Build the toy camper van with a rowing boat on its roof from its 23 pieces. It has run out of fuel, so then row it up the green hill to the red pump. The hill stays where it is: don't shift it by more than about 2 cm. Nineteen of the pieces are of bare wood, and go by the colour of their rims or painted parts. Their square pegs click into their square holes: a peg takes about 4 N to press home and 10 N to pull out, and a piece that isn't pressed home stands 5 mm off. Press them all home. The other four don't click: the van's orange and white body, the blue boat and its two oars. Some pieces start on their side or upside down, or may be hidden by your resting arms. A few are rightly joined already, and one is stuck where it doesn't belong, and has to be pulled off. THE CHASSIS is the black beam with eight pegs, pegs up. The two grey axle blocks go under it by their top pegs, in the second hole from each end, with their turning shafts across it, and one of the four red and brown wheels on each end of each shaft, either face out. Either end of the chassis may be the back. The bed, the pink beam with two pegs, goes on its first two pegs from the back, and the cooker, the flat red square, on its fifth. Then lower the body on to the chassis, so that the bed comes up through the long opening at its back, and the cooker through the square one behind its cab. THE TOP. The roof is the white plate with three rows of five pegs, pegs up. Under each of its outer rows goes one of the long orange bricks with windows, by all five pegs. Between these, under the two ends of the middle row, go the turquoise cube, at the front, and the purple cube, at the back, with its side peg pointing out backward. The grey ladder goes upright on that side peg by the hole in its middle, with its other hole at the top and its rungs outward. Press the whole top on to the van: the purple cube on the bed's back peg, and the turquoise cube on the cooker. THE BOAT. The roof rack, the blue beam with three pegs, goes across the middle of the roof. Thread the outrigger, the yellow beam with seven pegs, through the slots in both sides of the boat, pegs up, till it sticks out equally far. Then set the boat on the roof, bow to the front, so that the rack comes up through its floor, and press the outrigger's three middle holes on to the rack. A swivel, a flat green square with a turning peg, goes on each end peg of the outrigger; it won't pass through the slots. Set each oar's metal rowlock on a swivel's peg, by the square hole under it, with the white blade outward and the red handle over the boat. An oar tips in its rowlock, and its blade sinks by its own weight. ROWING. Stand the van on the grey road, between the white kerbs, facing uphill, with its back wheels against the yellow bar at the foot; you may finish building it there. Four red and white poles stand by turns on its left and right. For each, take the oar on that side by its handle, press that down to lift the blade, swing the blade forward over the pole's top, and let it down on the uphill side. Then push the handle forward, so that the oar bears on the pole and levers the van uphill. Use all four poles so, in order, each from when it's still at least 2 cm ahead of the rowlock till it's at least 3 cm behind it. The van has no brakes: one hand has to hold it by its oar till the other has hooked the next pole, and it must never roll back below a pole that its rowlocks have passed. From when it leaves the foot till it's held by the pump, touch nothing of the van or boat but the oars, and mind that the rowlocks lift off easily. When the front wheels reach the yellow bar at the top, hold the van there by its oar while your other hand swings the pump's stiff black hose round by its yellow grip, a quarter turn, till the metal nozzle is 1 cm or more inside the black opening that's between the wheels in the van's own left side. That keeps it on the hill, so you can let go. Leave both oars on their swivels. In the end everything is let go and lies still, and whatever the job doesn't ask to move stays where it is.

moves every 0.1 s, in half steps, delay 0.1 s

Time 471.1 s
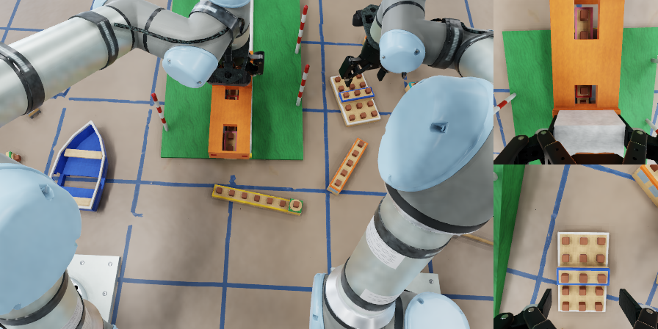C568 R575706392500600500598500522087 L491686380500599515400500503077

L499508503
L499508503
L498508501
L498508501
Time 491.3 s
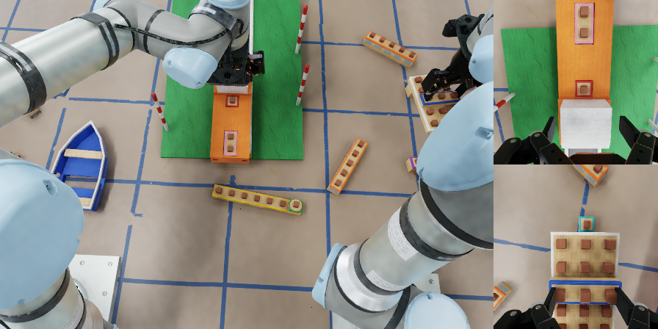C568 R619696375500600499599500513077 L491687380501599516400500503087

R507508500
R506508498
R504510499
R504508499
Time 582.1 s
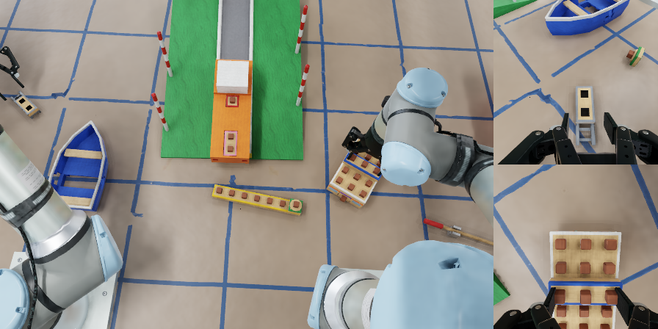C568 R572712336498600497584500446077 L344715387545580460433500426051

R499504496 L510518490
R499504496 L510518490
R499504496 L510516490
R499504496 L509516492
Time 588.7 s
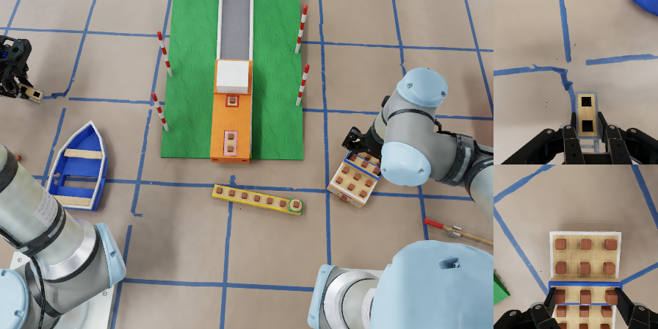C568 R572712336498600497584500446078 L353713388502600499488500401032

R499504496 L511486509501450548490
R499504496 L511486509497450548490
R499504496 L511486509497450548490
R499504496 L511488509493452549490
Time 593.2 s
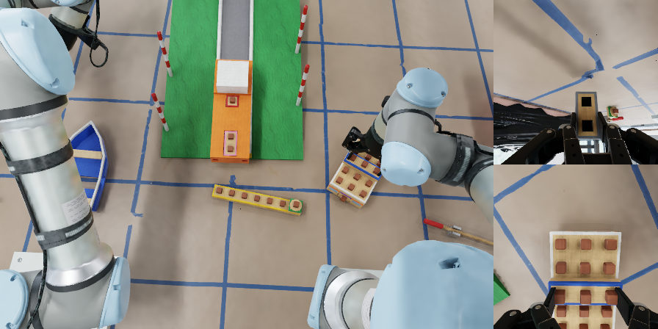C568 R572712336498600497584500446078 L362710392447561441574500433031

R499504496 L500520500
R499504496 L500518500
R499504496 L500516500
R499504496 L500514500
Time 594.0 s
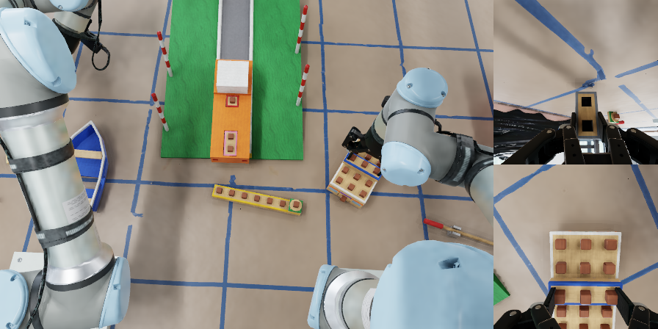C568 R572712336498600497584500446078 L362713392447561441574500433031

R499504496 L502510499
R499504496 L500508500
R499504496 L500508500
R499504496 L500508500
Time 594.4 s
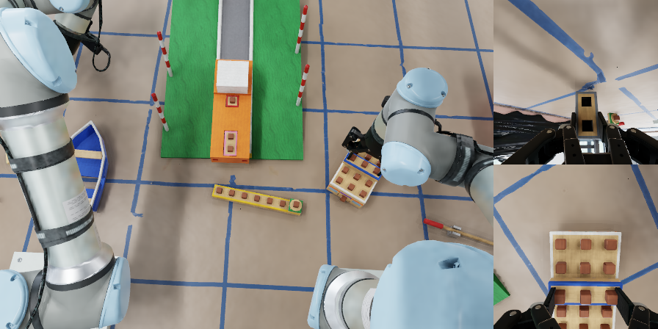C568 R572712336498600497584500446078 L362714392447561441574500433031

R499504496 L500508500
R499504496 L500508500
R499504496 L502510499
R499504496 L501510497
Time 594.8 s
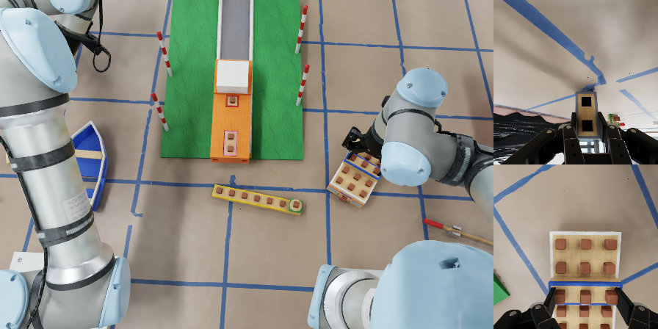C568 R572712336498600497584500446078 L362715392447561441574500433031

R499504496 L501508497
R499504496 L502506499
R499504496 L500504500
R499504496
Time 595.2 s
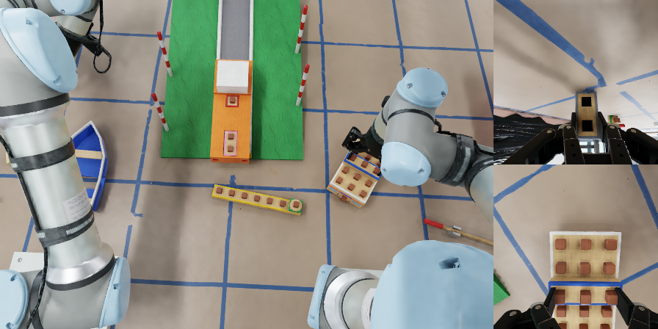C568 R572712336498600497584500446078 L362716392447561441574500433031

R499504496
R499504496
R499504496
R499504496
R499504496
R499504496
R499504496
R499504496
R499504496
R499504496
R499504496 L500500500500500500522
R499504496 L500500500500500500522
R499504496 L500500500500500500522
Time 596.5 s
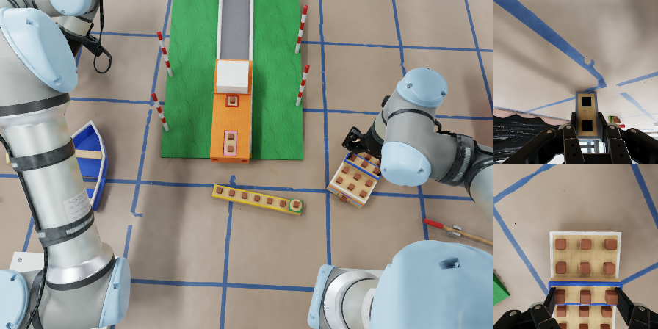C568 R572712336498600497584500446078 L362716392447561441574500433031

R499504496 L500500500500500500522
R499504496 L500500500500500500522
R499504496 L500500500500500500507
R499504496
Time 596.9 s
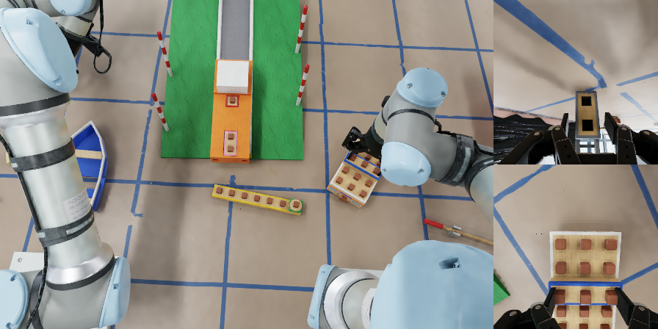C568 R572712336498600497584500446078 L362716392447561441574500433053

R499504496
R499504496
R499504496
R499504496
R499504496
R499504496
R499504496 L506492505
R499504496 L514486512
R499504496 L515484514
R499504496 L521480520
R499504496 L522478521
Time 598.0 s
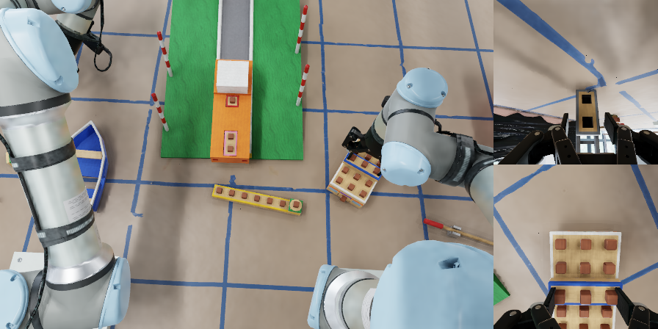C568 R572712336498600497584500446078 L362715393447561441574500433053

R499504496 L524474524
R499504496 L523476523
R499504496 L523476523
R499504496 L524476524
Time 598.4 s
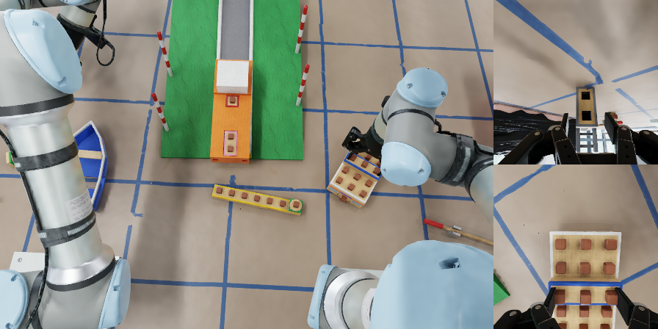C568 R572712336498600497584500446078 L365712396447561441574500433053

R499504496 L520482518
R499504496 L515488511
R499504496 L509494506
R499504496 L507496503
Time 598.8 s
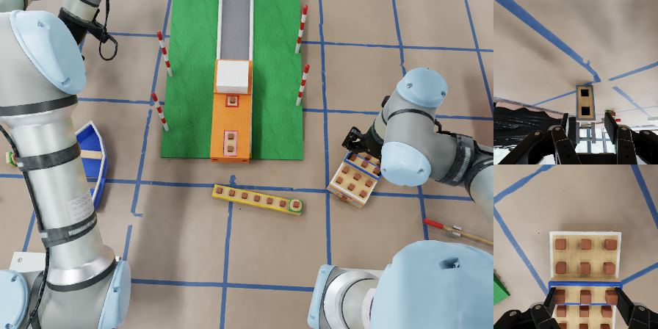C568 R572712336498600497584500446078 L367710398447561441574500433053

R499504496 L504498502
R499504496
R499504496
R499504496
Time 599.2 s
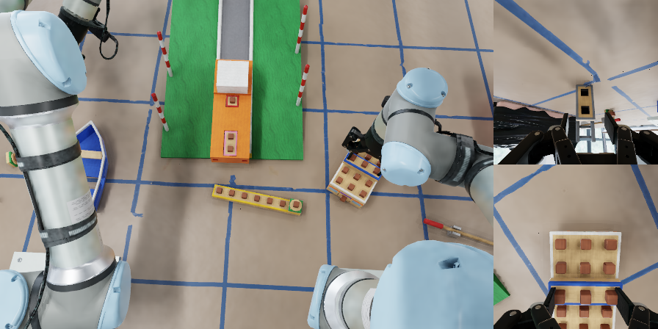C568 R572712336498600497584500446078 L368709399447561441574500433053

R499504496
R499504496
R499504496
R499504496
R499504496
R499504496
R499504496 L500496500505500497500
R499504496 L500492500509500492500
R499504496 L498490497517500483500
R499504496 L493486493526500477500
R499504496 L488488489534500469506
R499504496 L485490486541500464506
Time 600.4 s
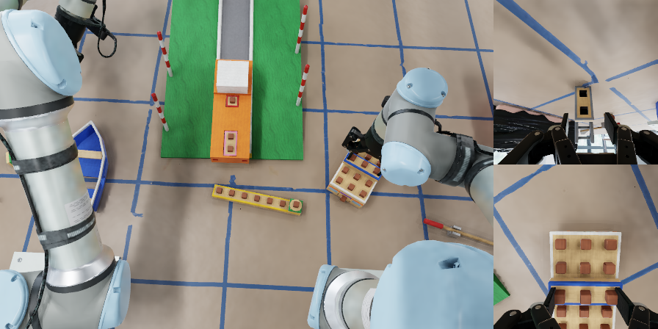C568 R572712336498600497584500446078 L368709398450567445574500433053

R499504496 L483490485546500461506
R499504496 L481492484547500460506
R499504496 L481492484549500459500
R499504496 L481492484550500456500
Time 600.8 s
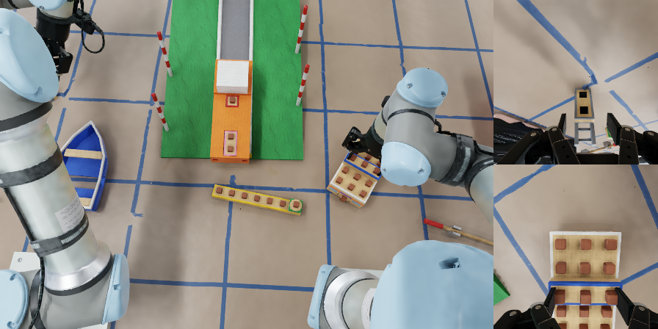C568 R572712336498600497584500446078 L366708397463583458574500433059

R499504496 L483492483550500456500
R499504496 L483494483550502456500
R499504496 L483494483551502457500
R499504496 L483494483551502457500
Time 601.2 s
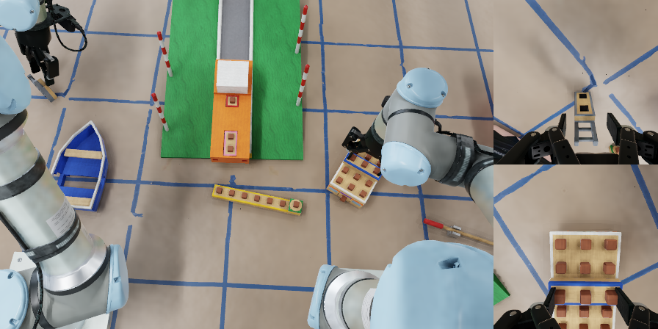C568 R572712336498600497584500446078 L364708394480595476574499433059

R499504496 L481494484551500457500
R499504496 L483494485551500457500
R499504496 L483492485552500456500
R499504496 L483492485552500456500
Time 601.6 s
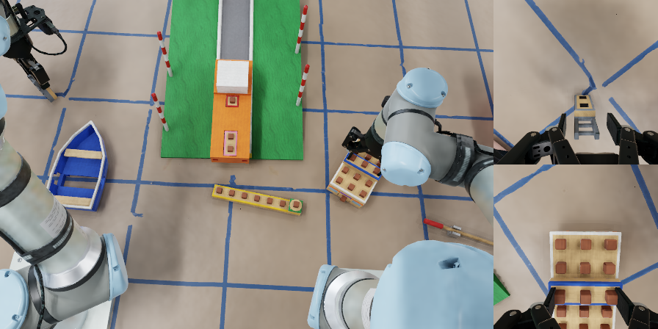C568 R572712336498600497584500446078 L362708392498600496574499433059

R499504496 L483492483552500456500
R499504496 L483492483551500457500
R499504496 L483494483551500457500
R499504496 L483494483549500459500
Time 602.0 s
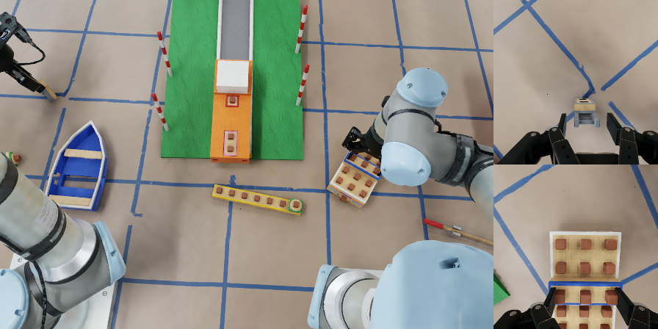C568 R572712336498600497584500446078 L361708391516597517574499433059

R499504496 L485494486539500468500
R499504496 L486494488537500469500
R499504496 L486494488535500470500
R499504496 L488494489532500473500
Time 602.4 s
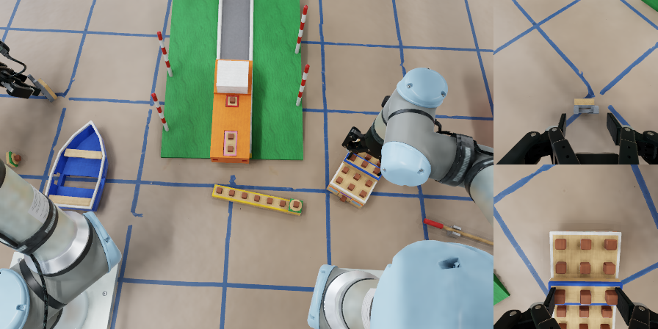C568 R572712336498600497584500446078 L359708389531589534574500433059

R499504496 L488494489531500474500
R499504496 L488496489529500475500
R499504496 L488498489527500476500
R499504496 L488498489524498478500
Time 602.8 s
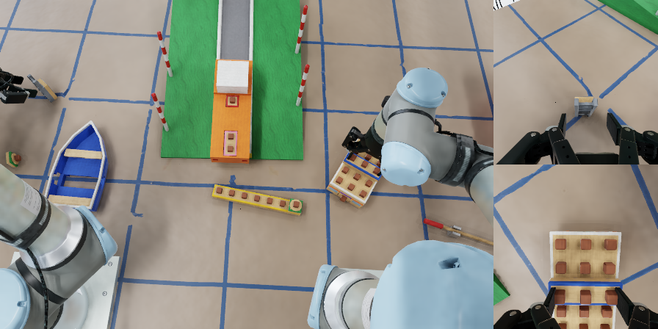C568 R572712336498600497584500446078 L358707388541580544574500433059

R499504496 L490500490522498480500
R499504496 L490500490521498481500
R499504496 L492500491520500484500
R499504496 L493500493519500485500
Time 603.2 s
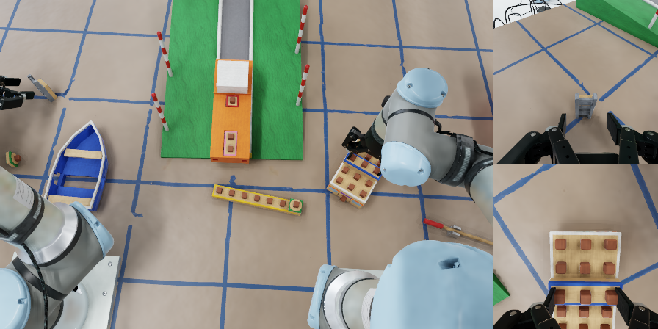C568 R572712336498600497584500446078 L357707387547571552574500433059

R499504496 L494500492517500486500
R499504496 L494500492515500487500
R499504496 L494500492515500487500
R499504496 L495502493515500487500
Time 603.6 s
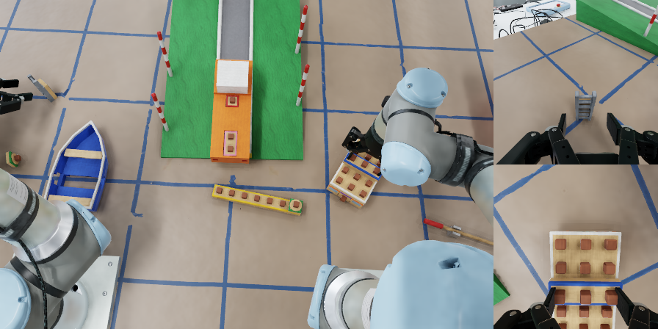C568 R572712336498600497584500446078 L356707386551564557574500433059

R499504496 L494502495515500487500
R499504496 L494502495515500487500
R499504496 L494502495515500487500
R499504496 L497502495514500488500
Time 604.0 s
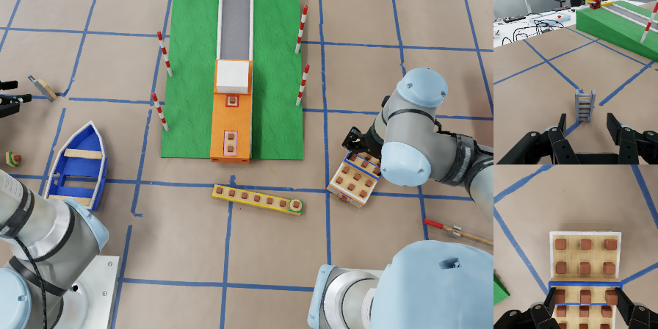C568 R572712336498600497584500446078 L355707385555558561574501433059

R499504496 L498504497512500489500
R499504496 L500506500510498490500
R499504496 L500504500507498493500
R499504496 L500504500504498495500
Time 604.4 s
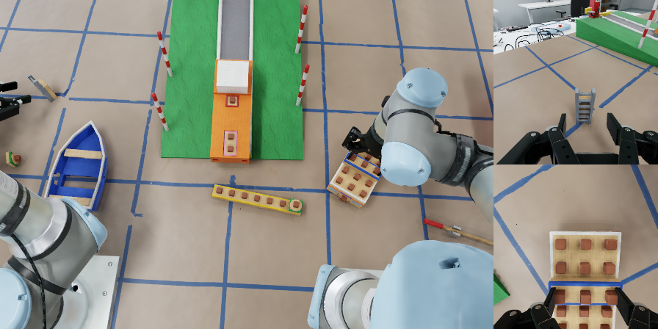C568 R572712336498600497584500446078 L355707385557552564574501433059

R499504496
R499504496
R499504496
R499504496
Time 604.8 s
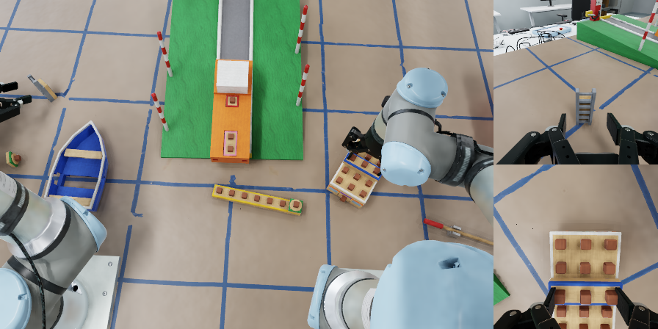C568 R572712336498600497584500446078 L355708385558550565575500433059

R499504496
R499504496
R499504496
R499504496
R499504496
R499504496
R499504496
R499504496
R499504496 L507504507
R499504496 L512510514
R499504496 L514512517
R499504496 L519516521
R499504496 L519516521
R499504496 L519516521
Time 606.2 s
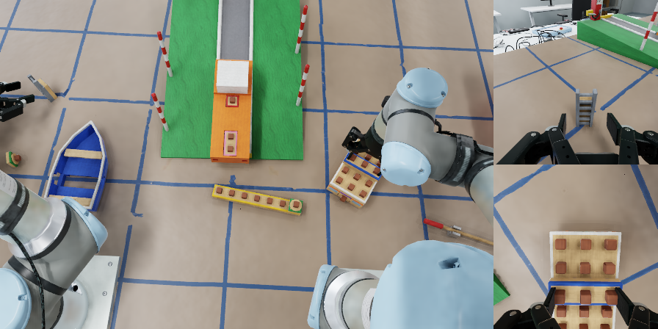C568 R572712336498600497584500446078 L356709387558550565575500433059

R499504496 L518514519
R499504496 L517514517
R499504496 L516512516
R499504496 L515512514
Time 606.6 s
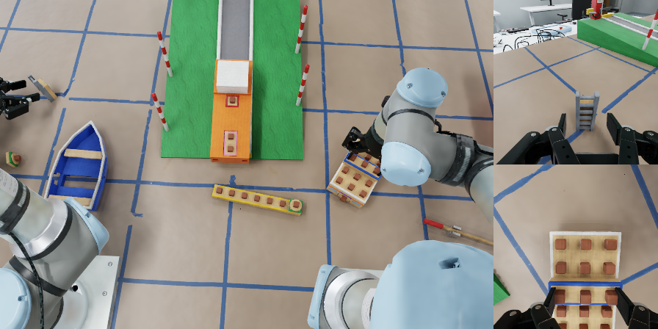C568 R572712336498600497584500446078 L358711389558550565575500433059

R499504496 L514510512
R499504496 L512510514
R499504496 L511508512
R499504496 L510508510
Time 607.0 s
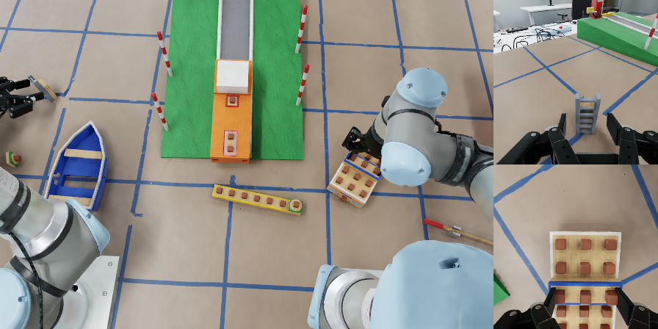C568 R572712336498600497584500446078 L360712390558550565575500433059

R499504496 L510508510
R499504496 L508506509
R499504496 L507506507
R499504496 L507504507
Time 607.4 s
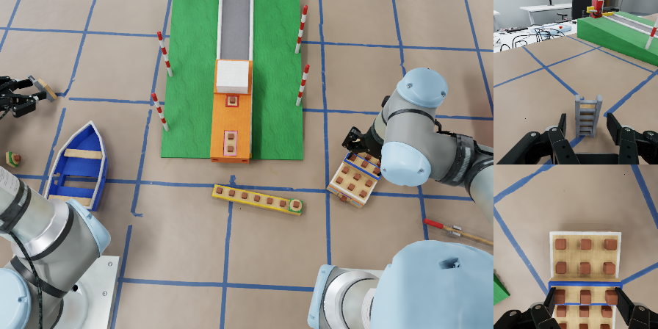C568 R572712336498600497584500446078 L361713392558550565575500433059

R499504496 L506504505
R499504496 L506504505
R499504496 L506504505
R499504496 L506504505
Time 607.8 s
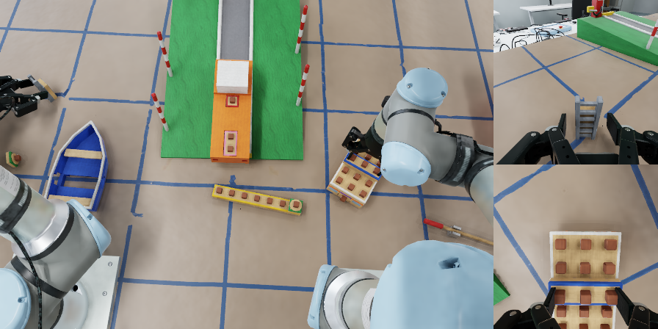C568 R572712336498600497584500446078 L362713392558550565575500433059

R499504496 L506506505
R499504496 L506506508
R499504496 L506506508
R499504496 L506504508
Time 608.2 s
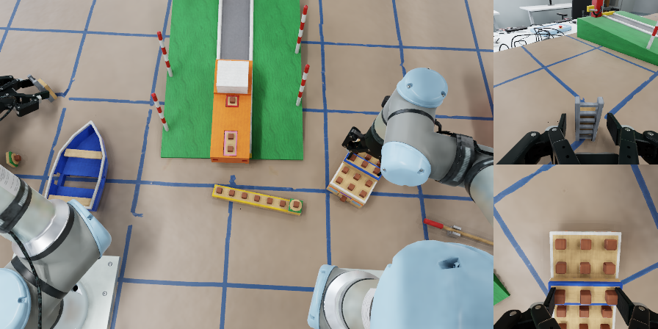C568 R572712336498600497584500446078 L362714393558550565575500433059

R499504496 L505504507
R499504496 L503502505500502500460
R499504496 L502502503500502500460
R499504496 L502500503500502500460
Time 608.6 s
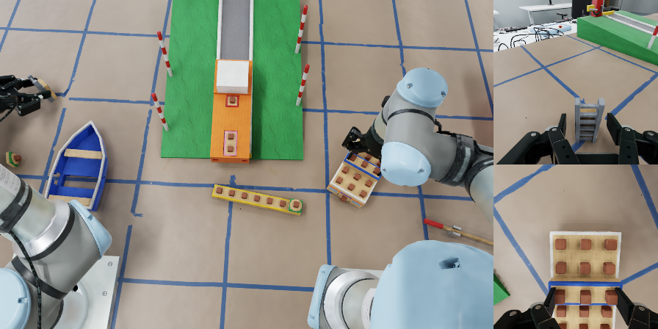C568 R572712336498600497584500446078 L363714393558550565575500433059

R499504496
R499504496 L501500502500500500460
R499504496 L501502502500500500464
R499504496 L501502502500500500468
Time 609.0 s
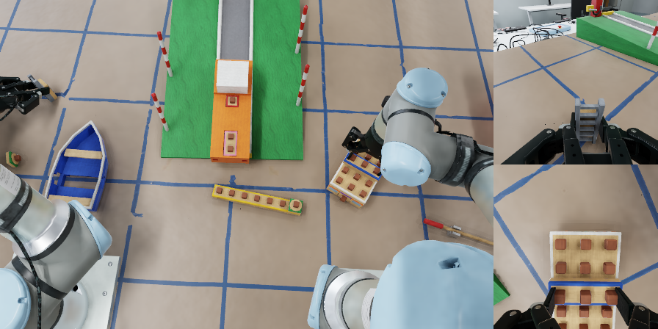C568 R572712336498600497584500446078 L363714394558550564574500433032

R499504496 L501502502500500500468
R499504496 L500502500500500500468
R499504496 L502502499
R499504496 L502500499
R499504496
R499504496
R499504496
R499504496
R499504496
R499504496
R499504496
R499504496
R499504496
R499504496
R499504496
R499504496
R499504496
R499504496
R499504496
R499492496
R499480496
R499468496
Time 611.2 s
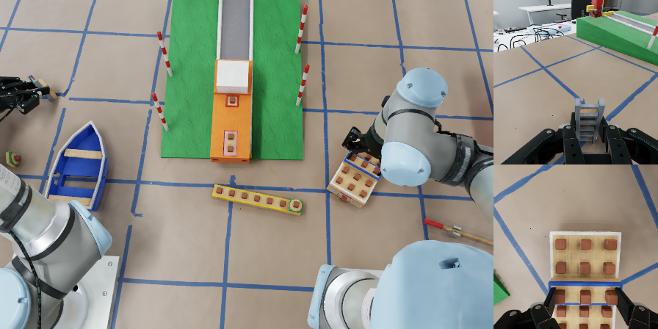C568 R572712335498600497584500446078 L363714394558550564574500433032

R500468500
R496462505501502502490
R489462505502504506490
R483460507501506509490
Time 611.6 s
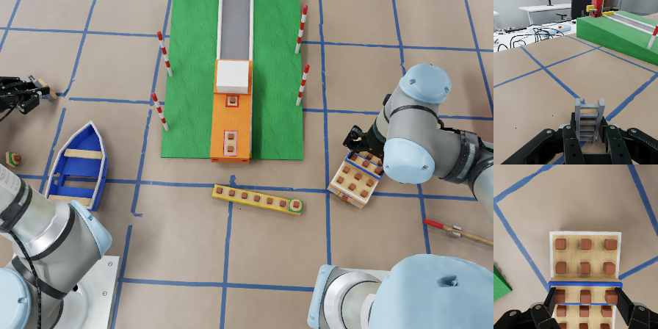C568 R571709335497600496584500446078 L363714394558550564574500433032

R479456508501508512490
R477454509501508512490
R480458509500508510490
R477460509501508512490
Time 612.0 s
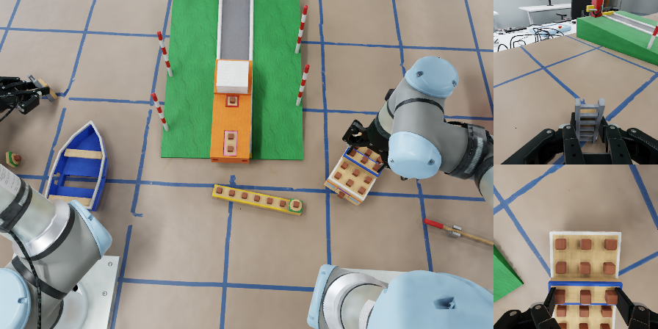C568 R569704335493600496582503443077 L363714394558550564574500433032

R477460509499508513490
R472460509500510514490
R471458511500510517490
R471458511500510517490
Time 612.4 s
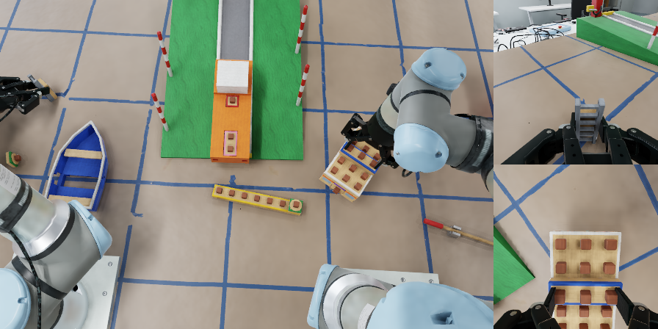C568 R566700336488599496580507441077 L363714394558550564574500433032

R469456512500510517490
R472460509501510516490
R472462509501510516490 L500496500
R471462511501510516490 L502490499
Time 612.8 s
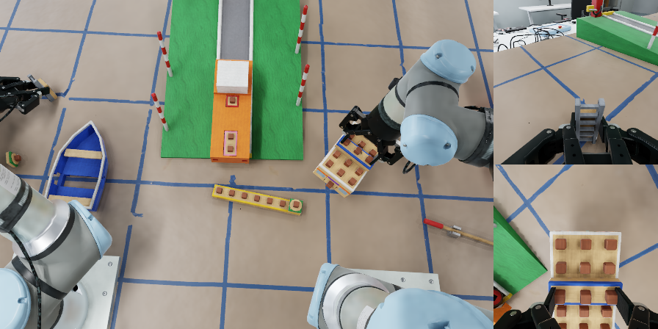C568 R562696337481598496577513438077 L363714394558550564574500433032

R471460511501512516490 L502484499
R468460510503512518490 L500478500
R466460511503512518490 L500476500
R466460511503512518490 L500474500
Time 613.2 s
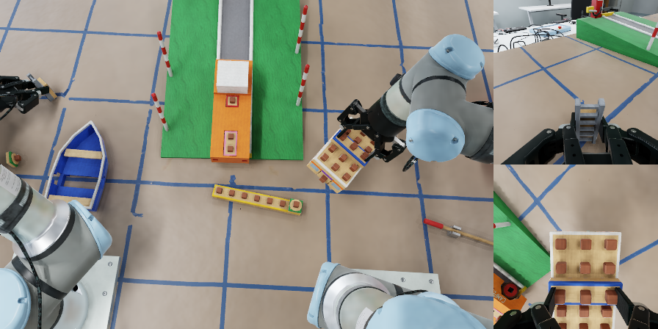C568 R558691338474596498573518434077 L363713394558550564574500433032

R472466509503510515490 L500478500
R472466509503510515490 L505472497
R472466509503510515490 L509468496496498501490
R471464511501510516490 L514462493494498499490
